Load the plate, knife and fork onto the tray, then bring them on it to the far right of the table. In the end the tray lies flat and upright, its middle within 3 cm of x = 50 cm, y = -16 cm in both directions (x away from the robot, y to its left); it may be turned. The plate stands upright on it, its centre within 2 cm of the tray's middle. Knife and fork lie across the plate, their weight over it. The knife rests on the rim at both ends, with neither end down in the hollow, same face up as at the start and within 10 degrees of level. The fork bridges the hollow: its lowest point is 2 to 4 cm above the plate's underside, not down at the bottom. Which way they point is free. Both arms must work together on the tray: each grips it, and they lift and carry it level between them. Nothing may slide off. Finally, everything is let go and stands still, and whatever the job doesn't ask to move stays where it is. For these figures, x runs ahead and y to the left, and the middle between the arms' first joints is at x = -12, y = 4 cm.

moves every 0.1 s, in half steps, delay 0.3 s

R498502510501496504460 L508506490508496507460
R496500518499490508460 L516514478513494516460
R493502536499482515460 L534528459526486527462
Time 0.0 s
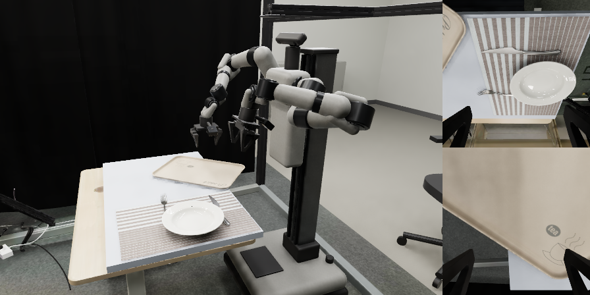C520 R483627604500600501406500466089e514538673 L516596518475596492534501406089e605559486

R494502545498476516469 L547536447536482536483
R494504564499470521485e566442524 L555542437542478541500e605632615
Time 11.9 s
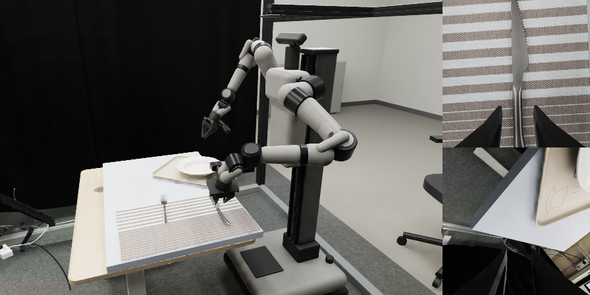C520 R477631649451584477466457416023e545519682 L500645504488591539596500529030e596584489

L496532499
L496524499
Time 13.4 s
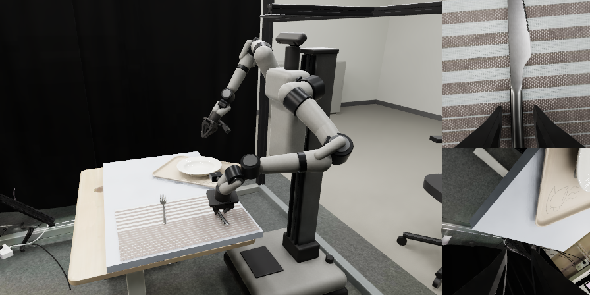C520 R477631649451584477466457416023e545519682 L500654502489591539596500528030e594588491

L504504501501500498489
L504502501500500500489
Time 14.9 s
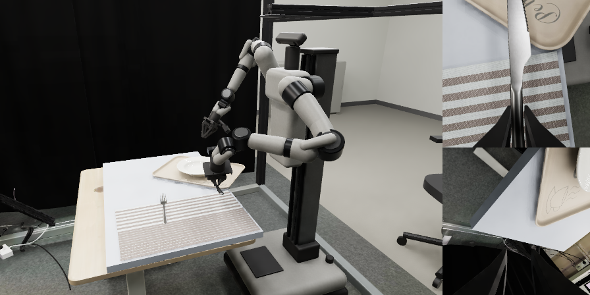C520 R477631649451584477466457416023e545519682 L495639531495592540598497520012e585585490

L450474618497506508490
L448472626499508508490
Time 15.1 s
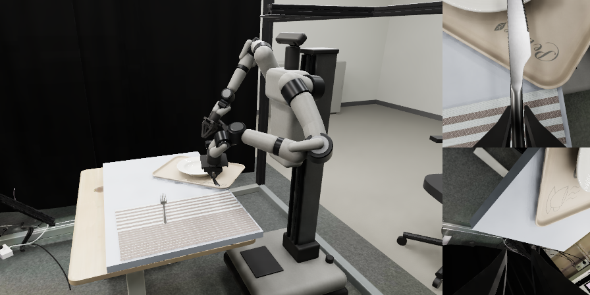C520 R477631649451584477466457416023e545519682 L493637545496591541599497516012e578588493

L454478626502508507490
L458480621502506505490
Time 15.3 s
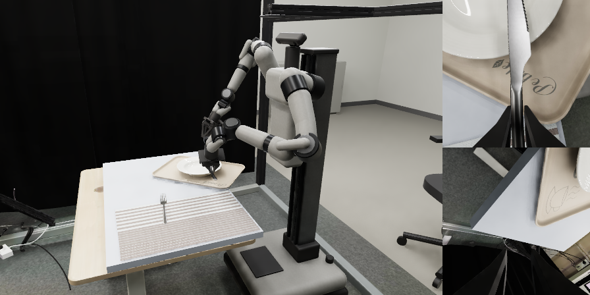C520 R477631649451584477466457416023e545519682 L490637558498591541599496513012e569588497

L466496592501506504490e437502551
L472512566501504504490e455502541
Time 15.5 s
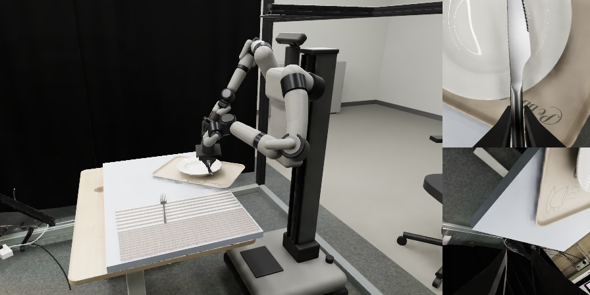C520 R477631649451584477466457416023e545519682 L486637570498592540599497510012e561590503

L481520529
L491520512502502501490
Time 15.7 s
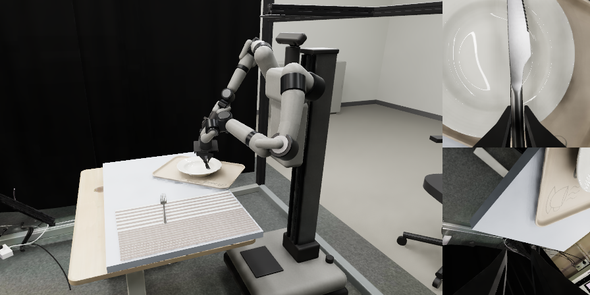C520 R477631649451584477466457416023e545519682 L484637582499591541600498508012e554592509

L496506505
L497498503
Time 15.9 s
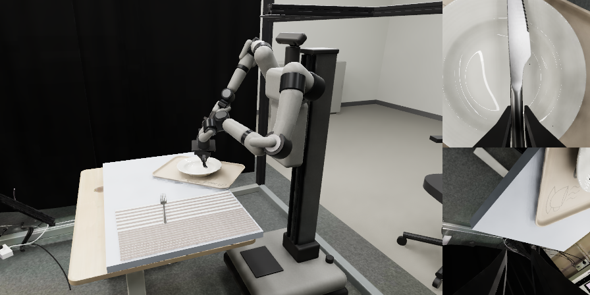C520 R477631649451584477466457416023e545519682 L481639586498592539600499507012e550592512

L497492503
L495492502
